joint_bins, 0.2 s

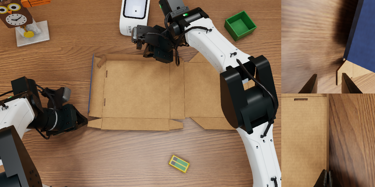R joints 24 142 117 -48 -33 -59, 457 48 45, 1 59 -81, 100 -4 -2, 3. L joints 20 96 45 -43 32 12, 248 246 33, 11 -53 -84, 17 -83 54, 25. Camera 35 39 905, 32 3 -95, -1 -100 -4

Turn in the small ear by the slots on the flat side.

128 128 128 128 128 128 0 128 130 127 129 128 128 64
